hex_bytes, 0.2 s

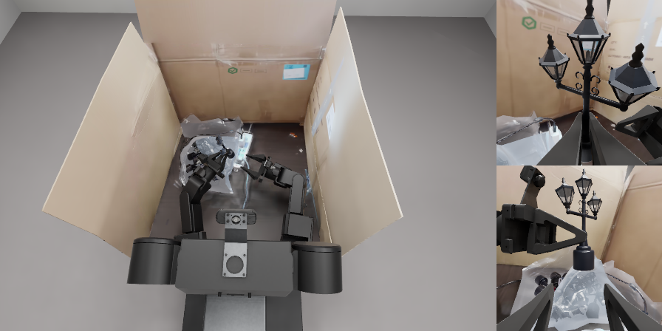R -16 1027 592, -92 -15 35, 38 -24 89, 51. L -94 985 614, 62 -19 76, 75 -13 -64, 7. Camera 1207, -1 87 49, 100 1 0

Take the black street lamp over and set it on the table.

81E81D8177FB8628677B28188168107E180F782FFF
